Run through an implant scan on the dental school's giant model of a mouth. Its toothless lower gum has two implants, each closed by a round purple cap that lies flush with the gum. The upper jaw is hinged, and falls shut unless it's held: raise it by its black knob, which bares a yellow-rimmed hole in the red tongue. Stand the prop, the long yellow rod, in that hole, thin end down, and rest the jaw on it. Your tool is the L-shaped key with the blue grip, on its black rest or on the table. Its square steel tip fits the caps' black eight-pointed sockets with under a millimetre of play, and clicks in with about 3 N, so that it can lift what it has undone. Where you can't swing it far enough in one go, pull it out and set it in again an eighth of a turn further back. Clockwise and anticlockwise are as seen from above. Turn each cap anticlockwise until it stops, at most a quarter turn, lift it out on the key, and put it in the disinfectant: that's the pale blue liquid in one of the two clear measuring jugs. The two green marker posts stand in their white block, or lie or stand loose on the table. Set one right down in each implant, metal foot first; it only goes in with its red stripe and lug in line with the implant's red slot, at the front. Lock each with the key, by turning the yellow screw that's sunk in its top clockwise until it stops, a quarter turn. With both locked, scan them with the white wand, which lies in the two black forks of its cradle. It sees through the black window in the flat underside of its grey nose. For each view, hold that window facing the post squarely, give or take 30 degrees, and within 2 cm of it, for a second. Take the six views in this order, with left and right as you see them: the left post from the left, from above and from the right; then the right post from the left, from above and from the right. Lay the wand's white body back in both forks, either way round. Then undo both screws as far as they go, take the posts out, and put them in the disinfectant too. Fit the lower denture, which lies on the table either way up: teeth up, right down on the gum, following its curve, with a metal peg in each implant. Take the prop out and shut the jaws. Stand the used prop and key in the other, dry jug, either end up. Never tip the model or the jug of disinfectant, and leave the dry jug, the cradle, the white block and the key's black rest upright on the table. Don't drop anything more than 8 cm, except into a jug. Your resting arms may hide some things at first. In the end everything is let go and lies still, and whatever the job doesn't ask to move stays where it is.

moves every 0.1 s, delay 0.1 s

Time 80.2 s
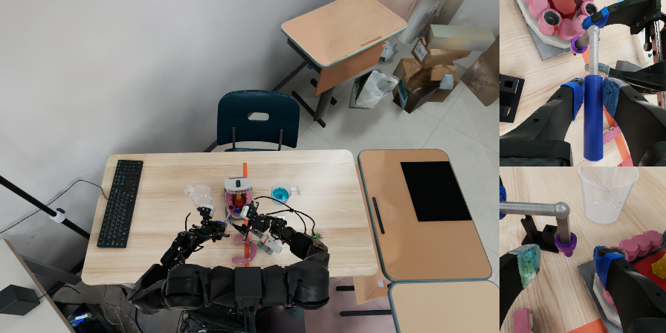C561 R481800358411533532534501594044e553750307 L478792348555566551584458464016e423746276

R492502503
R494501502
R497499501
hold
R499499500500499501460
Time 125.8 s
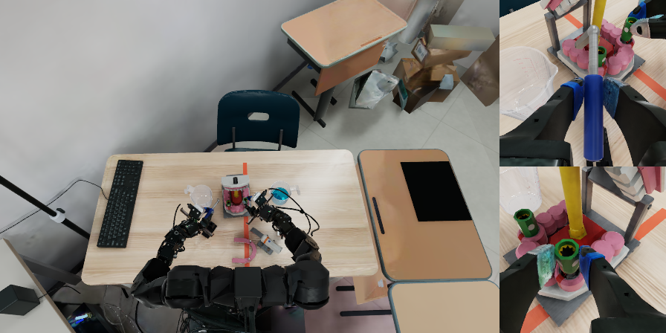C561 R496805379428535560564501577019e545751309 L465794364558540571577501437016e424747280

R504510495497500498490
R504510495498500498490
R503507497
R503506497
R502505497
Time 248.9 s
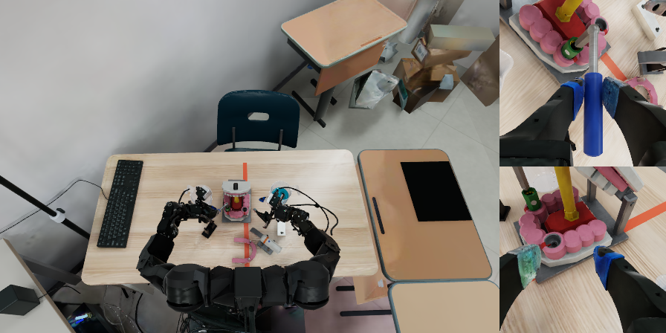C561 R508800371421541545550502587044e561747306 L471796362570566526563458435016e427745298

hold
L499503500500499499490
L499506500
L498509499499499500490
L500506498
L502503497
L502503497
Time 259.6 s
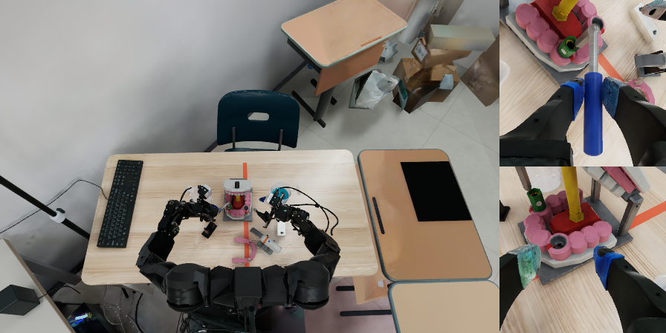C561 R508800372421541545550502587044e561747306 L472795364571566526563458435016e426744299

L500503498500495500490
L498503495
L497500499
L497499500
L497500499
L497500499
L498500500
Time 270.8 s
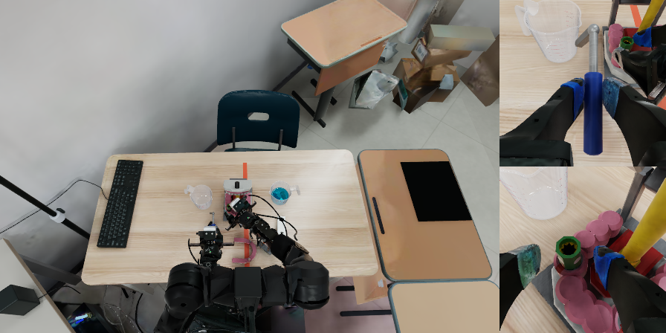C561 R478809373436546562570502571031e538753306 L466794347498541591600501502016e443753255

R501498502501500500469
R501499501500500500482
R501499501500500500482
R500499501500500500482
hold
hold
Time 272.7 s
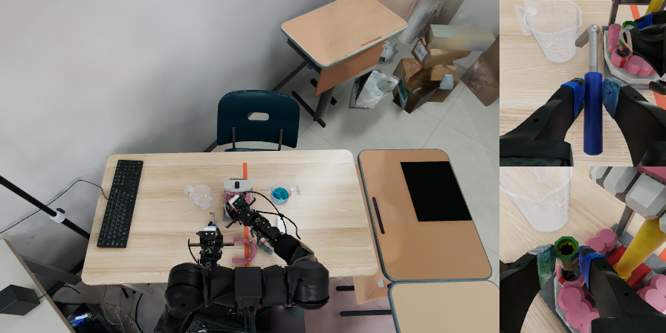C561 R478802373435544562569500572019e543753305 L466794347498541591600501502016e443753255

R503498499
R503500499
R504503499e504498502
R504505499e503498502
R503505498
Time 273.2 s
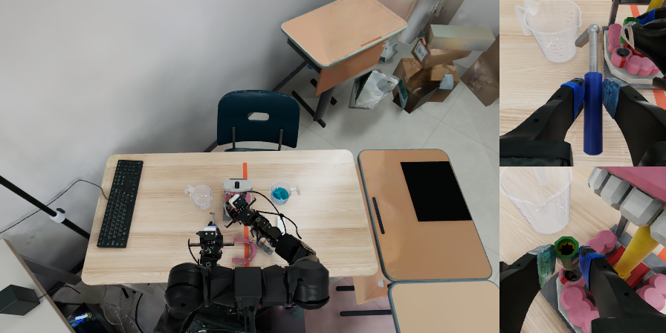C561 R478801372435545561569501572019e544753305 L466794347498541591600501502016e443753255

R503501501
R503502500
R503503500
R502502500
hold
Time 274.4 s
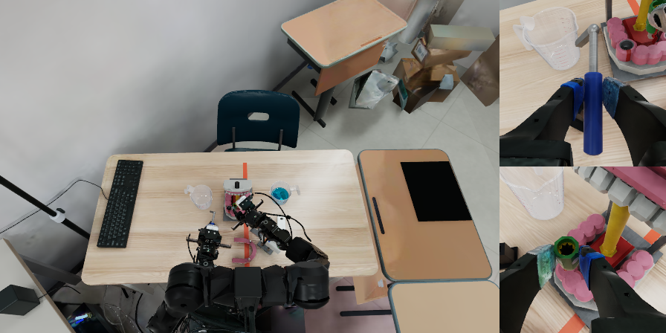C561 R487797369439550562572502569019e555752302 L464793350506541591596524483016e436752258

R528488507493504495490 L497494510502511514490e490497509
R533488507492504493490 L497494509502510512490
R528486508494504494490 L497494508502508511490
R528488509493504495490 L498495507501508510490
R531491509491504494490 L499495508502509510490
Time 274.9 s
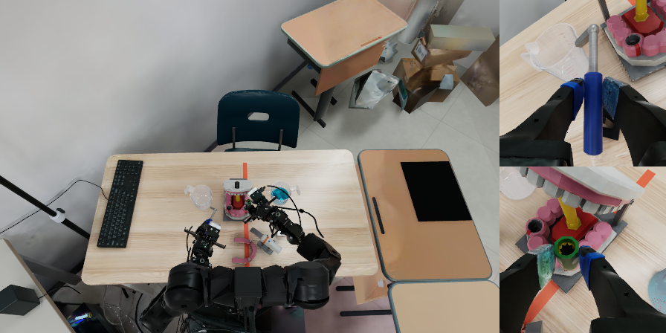C561 R502793372450565557577504563019e563748303 L463792352512543590585543469016e431750262

R533491512493504493490 L498495508502508510490
R531493513493504494490 L498496507501508510490
R531497513491504494490 L498496507501509511490
R536498516491505493490 L497495508502509511490
R536500518491505492490e497493513 L497494508502509511490
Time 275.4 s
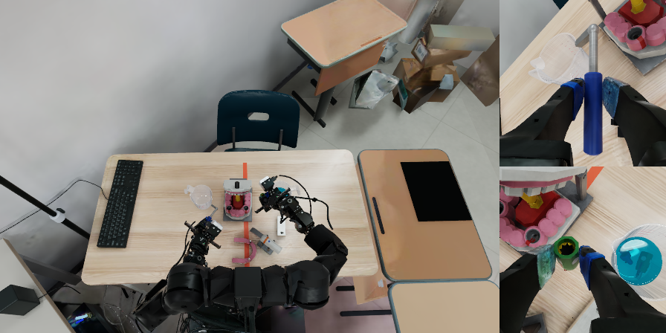C561 R518791378462578549582503557019e566743307 L462791355517544588570558458016e427748266

R535501519491505492490e493493516 L497495508501509512490
R526501517493504495490 L497495507501508510490
R521501515494503496490 L496495508502509512490
R522503513493504495490 L495496509502511515490
R518507512494503496490 L494496510502512516490
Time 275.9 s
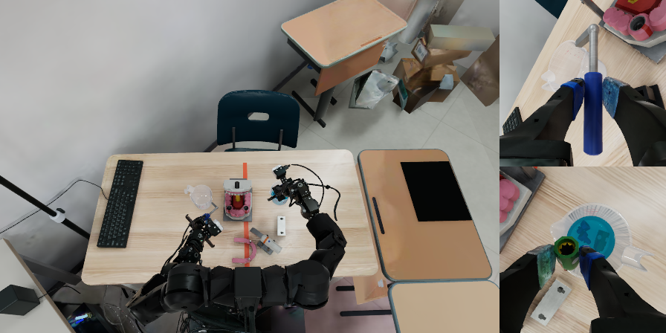C561 R533791386476588541587500550019e563739314 L461790357521548585548571448016e422745270

R514512511496502497490 L494495510502512516490
R505521506498501498490 L494495510501512516490
R500524504 L495494510501512516490
R497516500 L494494511502512516490
R499506500 L495494510502512516490
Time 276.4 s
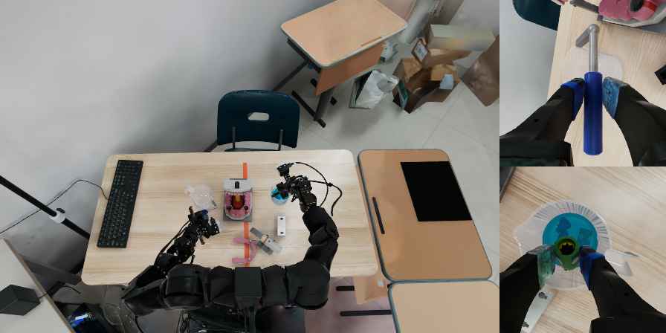C561 R536800389479590538588500548019e558738318 L458789360525554580515580442016e418741276

L494494510502512516490
R498499501 L495494510502512516490
R497499501 L494494511502512516490
R497499501 L494494510502512515490
R498499501 L493494510502511516490
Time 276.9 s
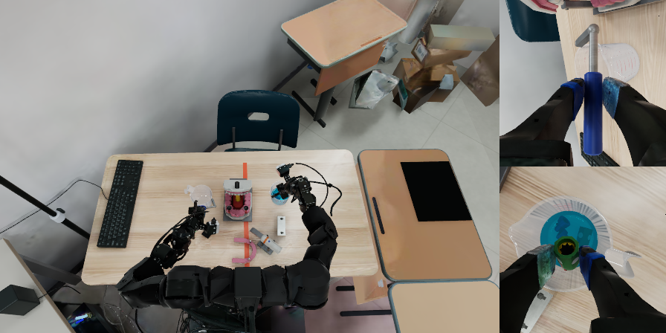C561 R536800390479590539588500548019e558738318 L456787364526560576481580443016e416738281

L493495510501511516490
L494494510501512515490
L493493511502512516490
L493494511502511516490
L494494510502511516490
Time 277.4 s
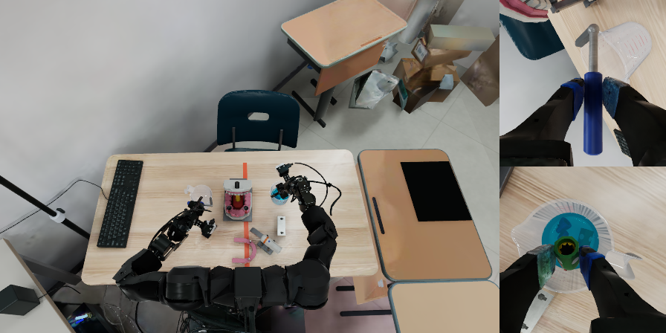C561 R536799390479590539588500548019e557738318 L454786367524567570448570451016e414735286

L493494510502511516490
L492494510502512516490
L493494511501511515490
L493494511501511515490
L494495513502511516490
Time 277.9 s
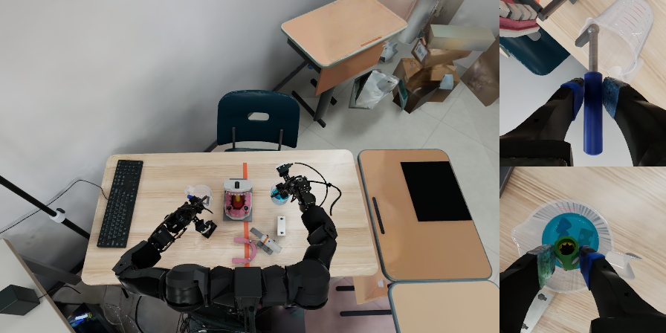C561 R536799390479590539587500548019e557738319 L451785370520572566422553466016e414732292

L493497514502511516490
L495500517502511515490
L495502520502512515490
L497508521502511513490e508493523
L496511520502509512490e509494522
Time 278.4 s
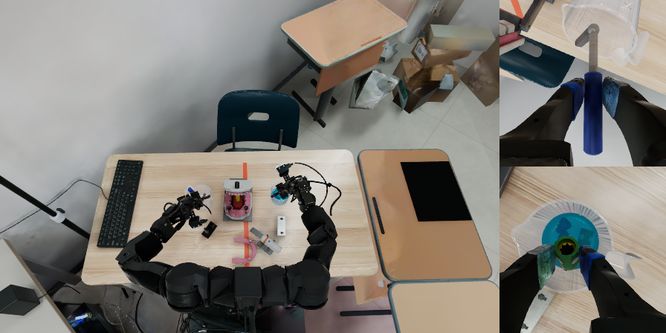C561 R536799390479590539587500548019e557738319 L449788377513576564406529485016e416731299

L496516514501506508490
L498517508501502504490
L499517504
L500512502500501501490
L500511500
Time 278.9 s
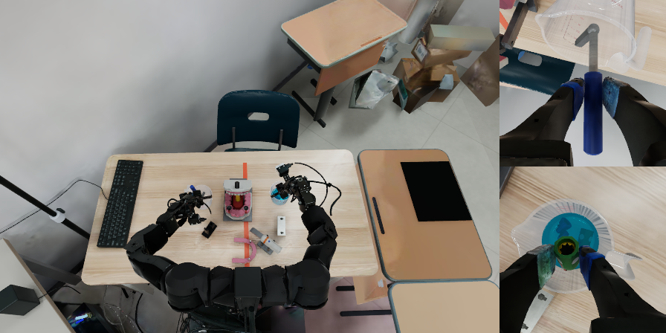C561 R536799390479590539587500548019e557738319 L448795381511577563403522490016e420732304

L499509501
L500510500
L500509500
L500508500
L500507501
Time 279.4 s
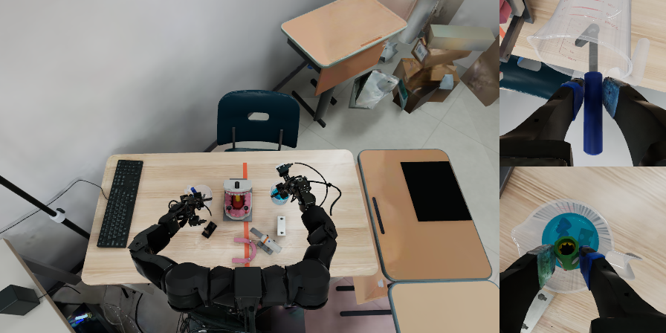C561 R536799390479590539587500548019e557738319 L447799381511577563403522490016e421733305

L500508501
L500505501
hold
hold
hold
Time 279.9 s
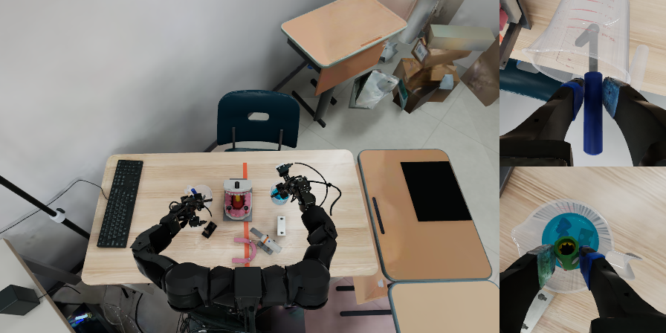C561 R536799390479590539587500548019e557738319 L447802381511577563403522490016e422734305

hold
hold
R500500500499500500516 L500500500500500500517
R500500500499500500516 L500500500500500500517
R500500500500500500514 L500500500500500500514
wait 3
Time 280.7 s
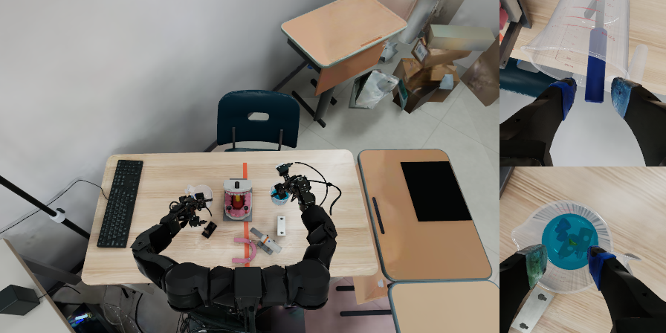C561 R536799390479590539587500548033e557738319 L447802381511577563403522491031e422734305

hold
hold
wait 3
R502489496 L498488492
R503477493 L497477485
R500474492499501503509 L496474482500499499500
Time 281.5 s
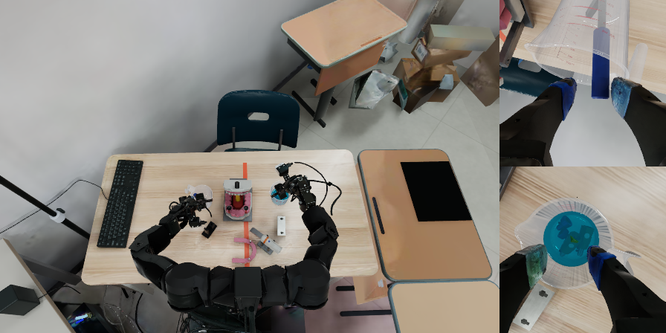C561 R537795388479590538587499549033e559738318 L447798378511577563403521491031e420733303

R494476491498502505509 L498477483
R487483487495503507506 L503485483500496496512
R482487485493504509500 L505492482499494494512
R475489482491504512500 L510500481498492491507
R472488481490505514500 L511504481498490490500
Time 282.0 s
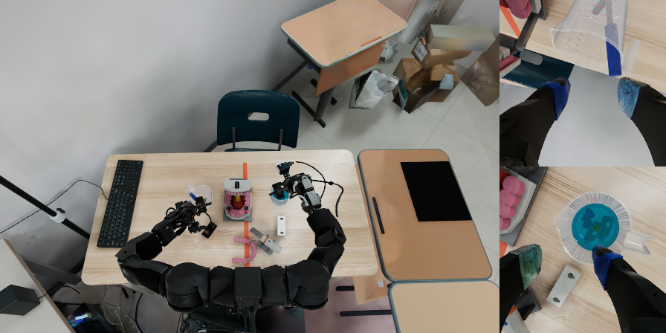C561 R530787382469590530589516543042e563738315 L449791371512576564406530483042e415730297

R481492487493503510500 L508505487498493493500
R480492487493504510500 L509506485498492492500
R474490482490505513500 L512507483498489489500
R468487478488505515500 L517511476496488487500
R469486479489506515500 L518511476496487486500
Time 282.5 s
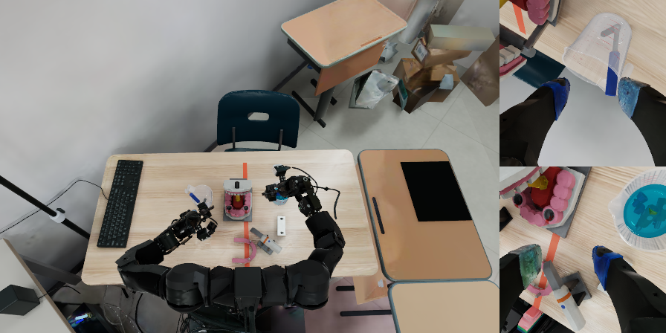C561 R519782373453586518586541530042e563740313 L455795363514575564417545466042e415733292

R469487478489506515500 L518510476496487486500
R468487478488505515500 L518511476496487487500
R468487478488505515500 L519511475494487488500
R469486479489506516500 L520511474493486489500
R470487478489506516500 L520511474492486491500
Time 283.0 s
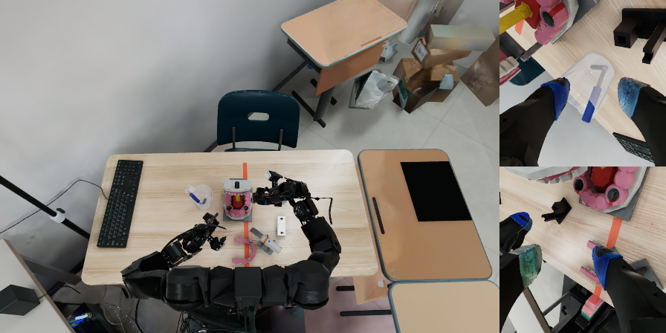C561 R504776362434574507575566509042e559745309 L464800352515576563440557445042e418740287

R470486479489506515500e481519485 L520512472490486491500e510512496
R469485480489506515500e477520484 L520512473488487493500e511512500
R468485479489506516500 L520511475488488495500
R473487481489506514500 L520510477487488497500
R474487482490505514500 L517512474484488498500
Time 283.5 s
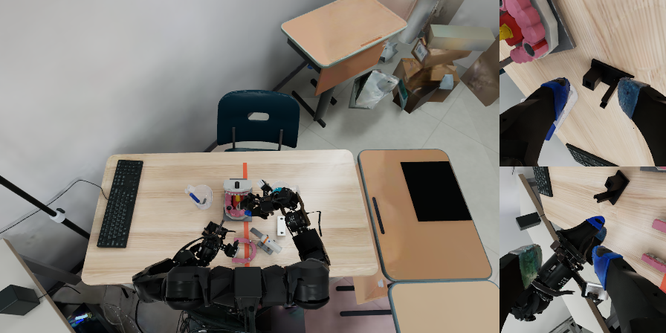C561 R489771351418557501556582487042e552753302 L473806339509587549462549421042e425747285

R485491490495503508500e481510488 L517511477484489499500e517512506
R494497496498501503500e486506493 L517510478485490499500e516510511
R499498501 L516508482486491501500
L516507483486491501500
L511504491491495500500
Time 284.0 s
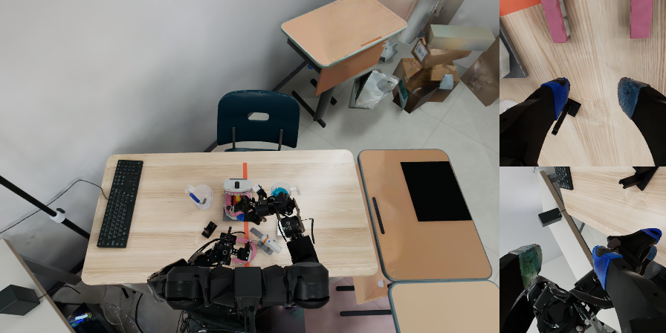C561 R485768348414551501550585481042e548756299 L481811328504597525479525405042e433753286

L508505491492495500500e505500513
L507506488491494501500e504499516
L507504492493495501500
L506502497496497500500
L504502496496497500500
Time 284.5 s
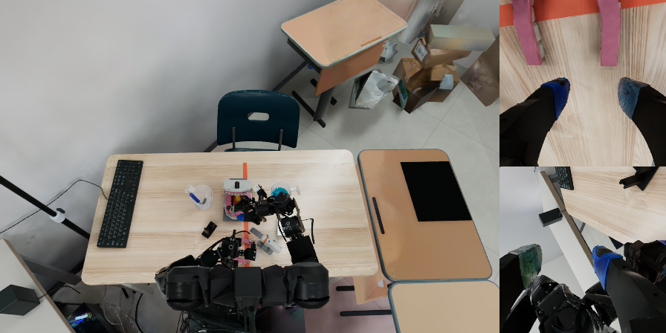C561 R485768348414551501550585481042e548756299 L486814322503599511486511402042e438755290

L503502496495497501500e501496515
L504502496495496501500e500495518
L502501500497498501500
L502502499497498501500
L504502496497498500500
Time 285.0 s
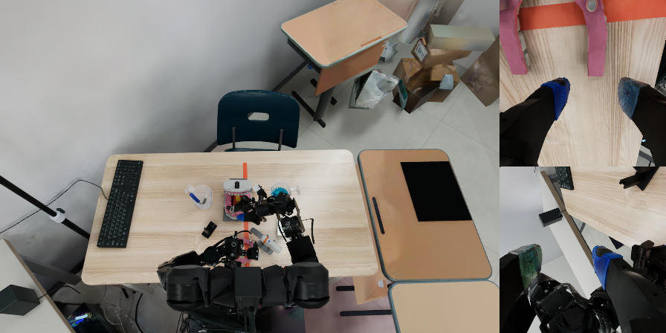C561 R485768348414551501550585481042e548756299 L488815319502600503492503400042e439754294

L503501499e501497508
Le499497508
L499499503
L498500503
L498500502
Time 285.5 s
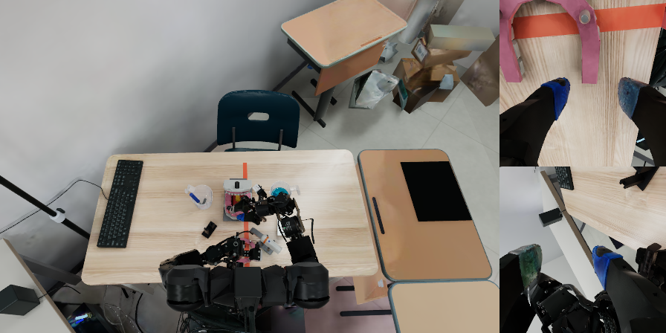C561 R485768348414551501550585481042e548756299 L489815318503600501493501400042e439754296

L498499502
L498499502
hold
hold
hold
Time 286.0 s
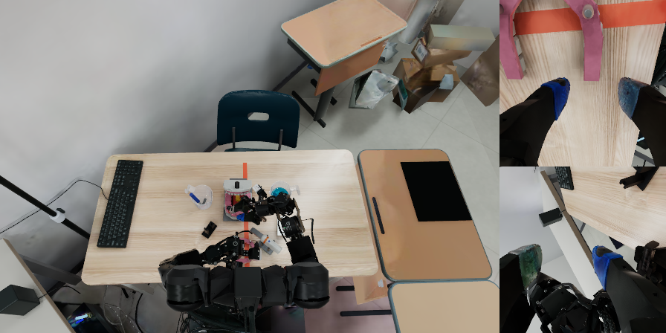C561 R485768348414551501550585481042e548756299 L488815319502600501493502400042e439754296

hold
L501507499
L502513499
L500515498
L502509497499501501500
L502508497
L503508497
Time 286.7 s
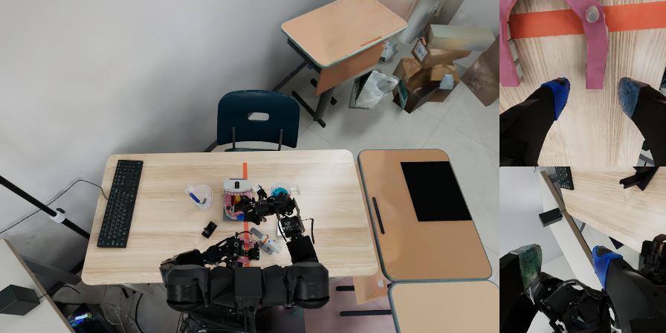C561 R485768348414551501550585481042e548756299 L488820319502600502493502400042e440754296

L501509498
L502508498
L503508497
L503507497
L502505496
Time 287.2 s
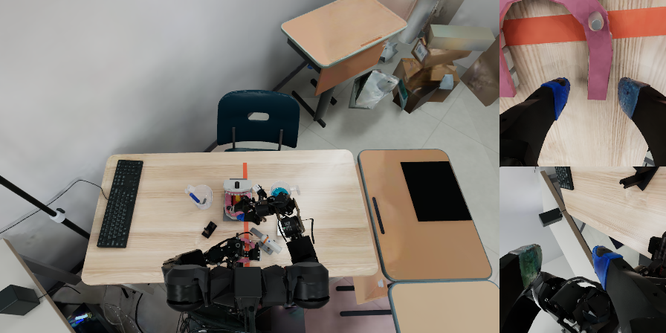C561 R485768348414551501550585481042e548756299 L489823320501600502493502400042e442755296

L501503496
L502501496499500499460
L502501497499500500460
L501501496499501500471
L501501497499501500483
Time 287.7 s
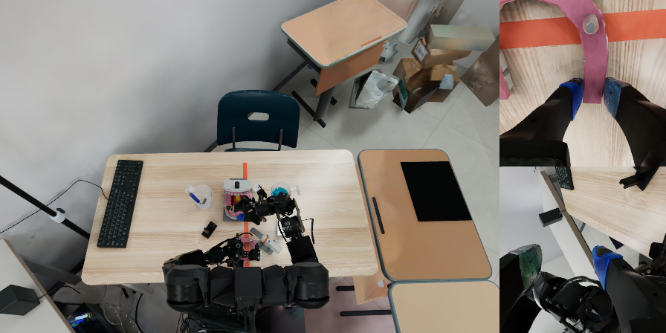C561 R485768348414551501550585481042e548756299 L489824320501600502493502400018e442755296

L501501497499500500483
L500501498500500500483
L500501498
L500501498
L500501498
L500501498
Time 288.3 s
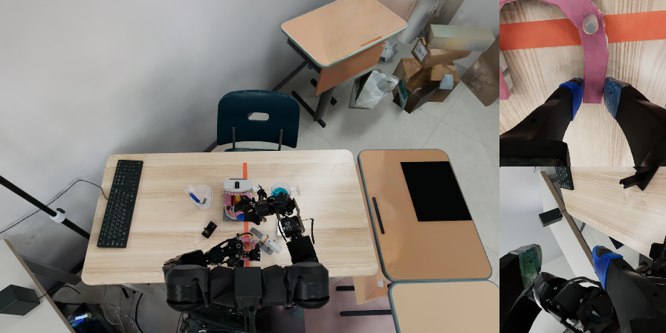C561 R485768348414551501550585481042e548756299 L489824320501600502493502400018e442755296

L500501498
L500501498
L500501498
L500501498
L501491499
L501482500
L501481502501499498490
L499485504502499497490
L495493504503499497490
L494498503504498496490
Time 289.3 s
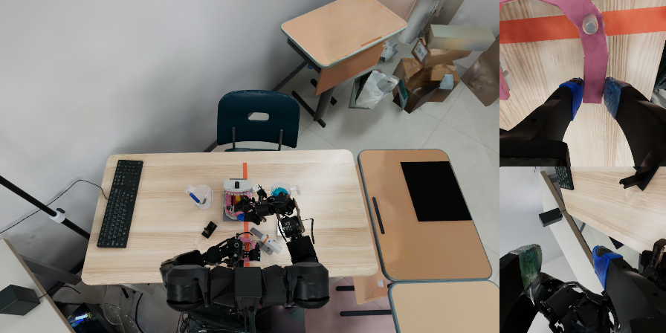C561 R485768348414551501550585481042e548756299 L489818318504600502493502400018e439754295

L494500504506497493490
L494499505508496489490
L496494508510495486490
L498490510511494485490
L501488512512494485490e482492481
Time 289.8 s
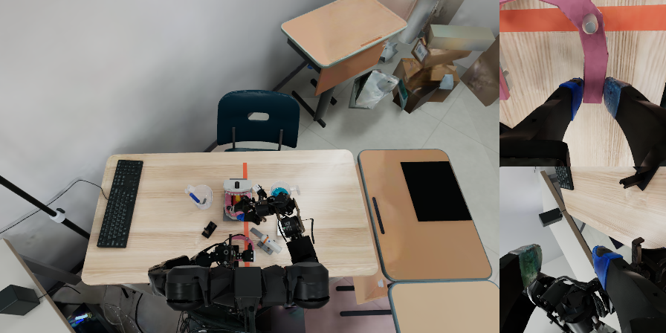C561 R485768348414551501550585481042e548756299 L487818320520597515500515401018e431751290

L501488512512494485490e484492481
L501489511511494484490
L499489511511494484490
L497489512511494485490
L497490512511494486490
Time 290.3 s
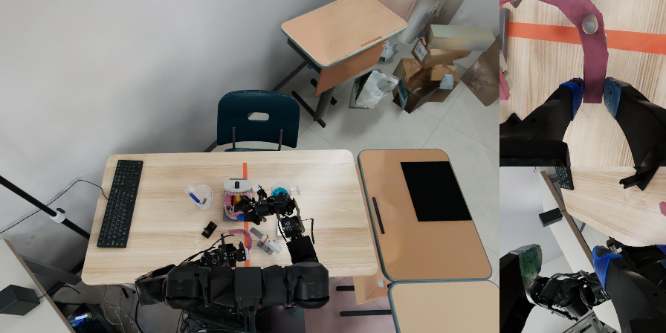C561 R485768348414551501550585481042e548756299 L489812326545581538518533408018e424747281

L497490512512494486490
L497490512512494485490
L498490511511494485490
L498490512511494485490
L499490512511494485490
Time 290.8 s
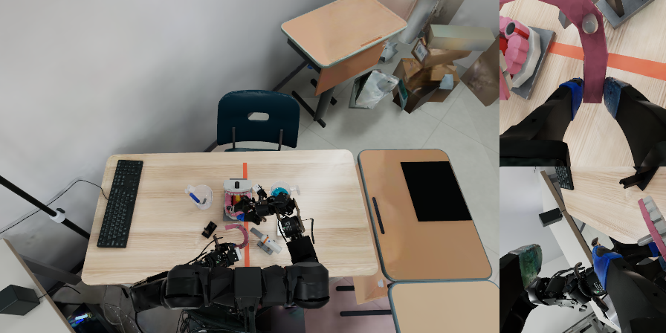C561 R485768348414551501550585481042e548756299 L489806330560556557537544418018e422745277

L499490512511493485490
L500489512511493484490
L499489512512494485490
L499490512512494485490
L499490512511494485490
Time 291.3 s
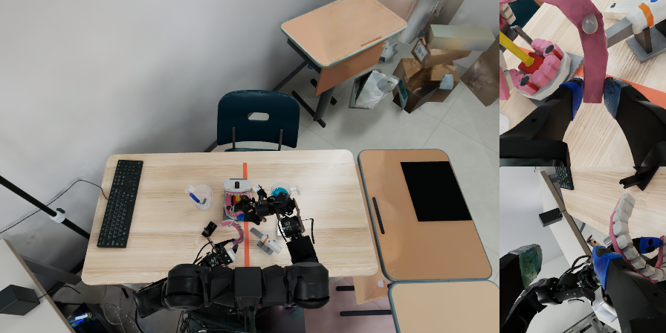C561 R485768348414551501550585481042e548756299 L489801335565526571557545432018e426749274

L499489513511493485490
L498488514512493485490
L500488513512493484490
L500489513512494485490
L506483517511494486490
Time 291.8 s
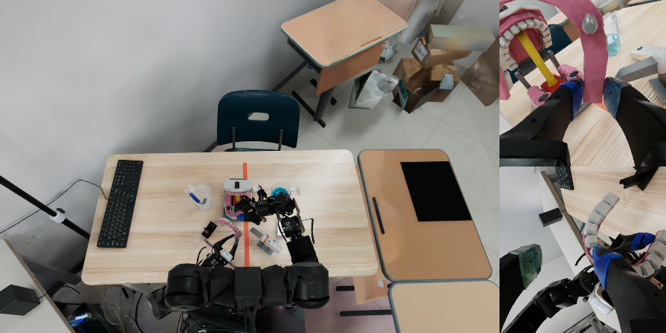C561 R485768348414551501550585481042e548756299 L490796338561494579575538446018e435755273

L510476521510494488490
L508480516508497492490
L503490509504499497490
L498497506
L499496505
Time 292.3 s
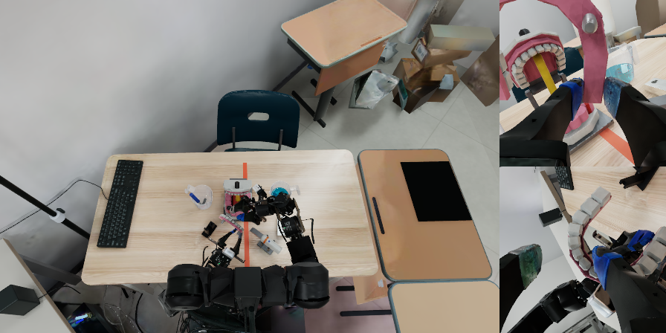C561 R485768348414551501550585481042e548756299 L493791343555481581581534452018e442758275

L498497505
L498496505
L499497504
L499498502
hold
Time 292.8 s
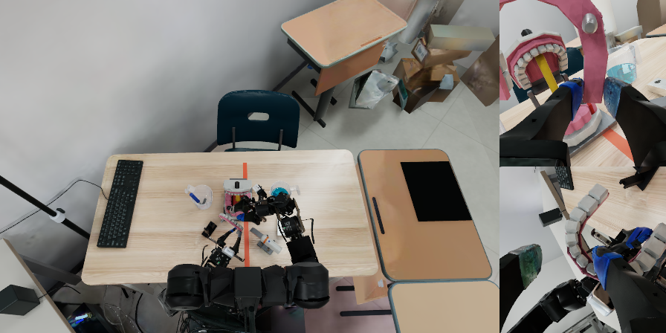C561 R485768348414551501550585481042e547756298 L492791344555481581581535453018e441758275

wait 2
R494504500501500501500
R489507499
R488508499501499501500
R492506499
R494505500
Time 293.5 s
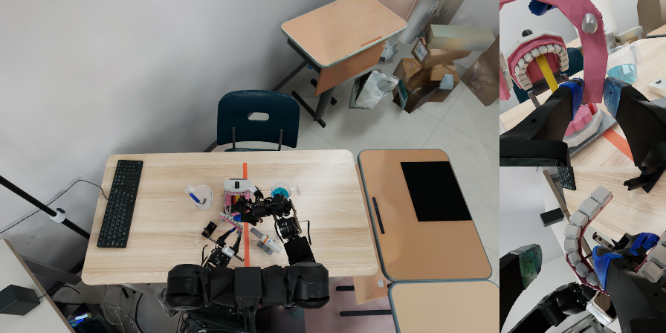C561 R482770348413549501548586483042e545756298 L492790344555480581581535453018e441758276

R494505500
R493505499501500501500
R493506499
R493506499
R494505500
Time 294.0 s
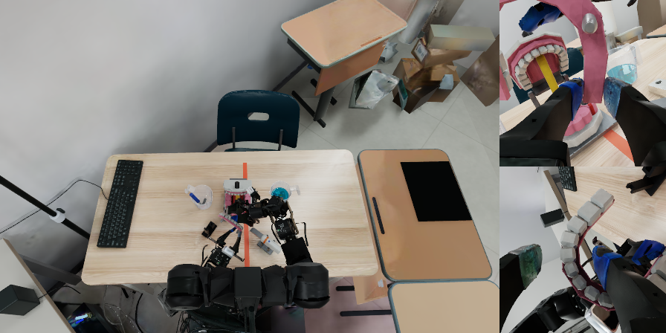C561 R479772348412548501547587483042e543757297 L492790344555480581581535453018e441758276

R497503500
hold
R500501500501499500460
R500501500500499500460
R500501500500500500471
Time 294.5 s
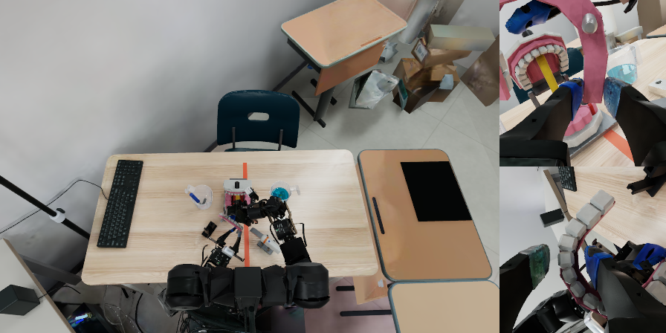C561 R478773348412548501547587484017e543757297 L492790344555480581581535453018e441758276

R500501499500500500483
R500500500500500500483
R500500500500500500483
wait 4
L500500500500499500526
L500500500500500500526
L500500500500500500521
hold
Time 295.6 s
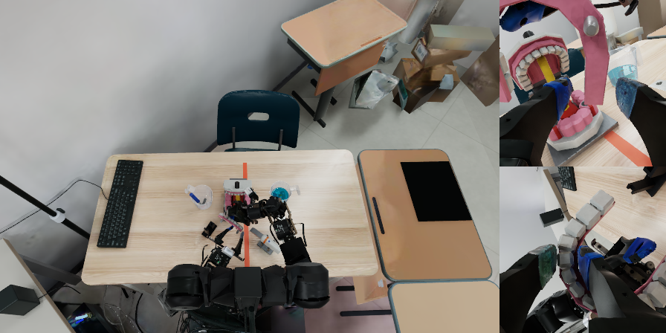C561 R478773348412548501547587484017e543757297 L492790344555480581581535453042e441758275

hold
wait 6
L494502491
L488503483
L484509481497498500500
L485512484495497499500
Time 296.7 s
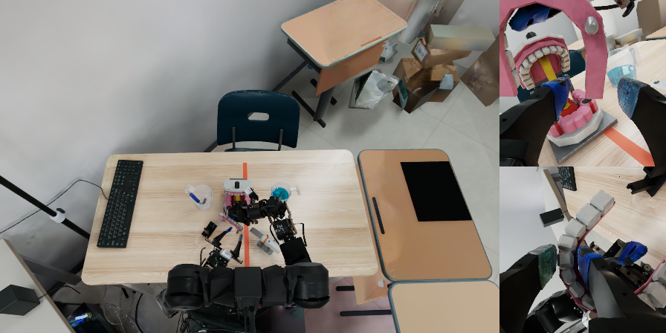C561 R478773348412548501547587484017e543757297 L490790341555479581581534453042e440757274

R501505503506499496490 L490512491494497498500
R501510506513498493490 L492514497492496497500
R501513506516498491490 L493517501488494495500
R502514506516498491490 L493520502485492493500
R501514506516497491490 L492522503484491492500
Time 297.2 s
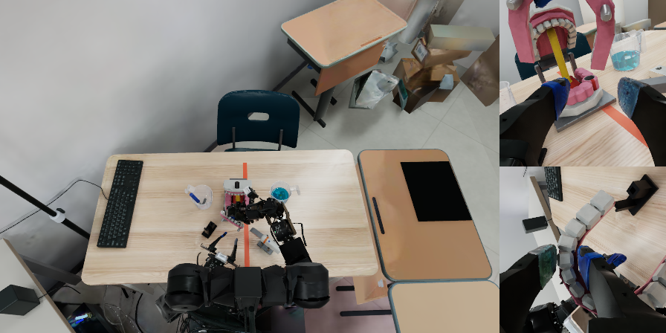C561 R478778351418556510556583502017e543757297 L484797339546489588588521457042e441757271

R501514506516497491490 L492524503483491492500
R501514506516497491490 L493522503484491492500
R501514506516497491490 L494519503485492492500
R501515506516497491490 L497511501491495495500
R502516506515498490490e509498500 L499504499497498499500
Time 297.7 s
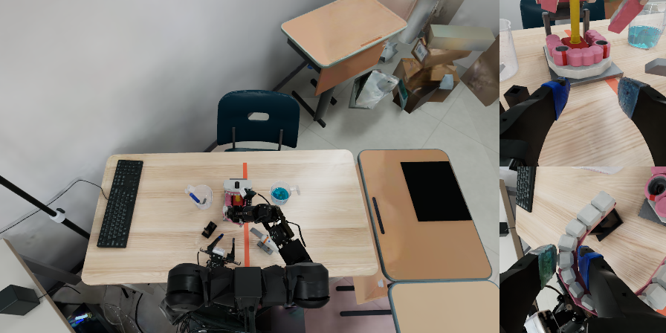C561 R479784355426563524567569528017e545757296 L480807342533506594594501467042e444758269

R502516506515498490490e509498501 L501501498
R502516506516497490490 L501501498
R501513508517497491490 L501501498
R502514506516497491490 L501501498
R502514506516497490490 L500501498
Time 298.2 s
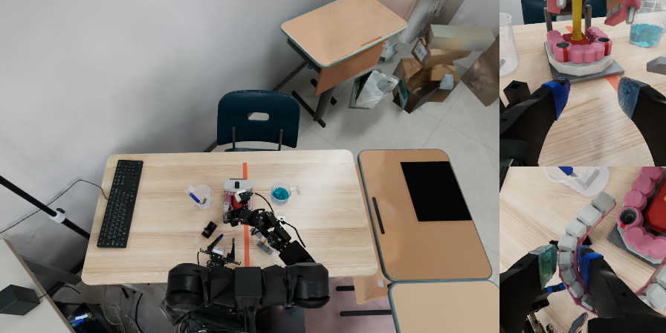C561 R479790358434565538575549546017e547757296 L481807341533506594594500467042e444758269

R502516506515497490490
R500515506515497491490
R499514506515498491490
R499513506516498491490
R498512507516497491490
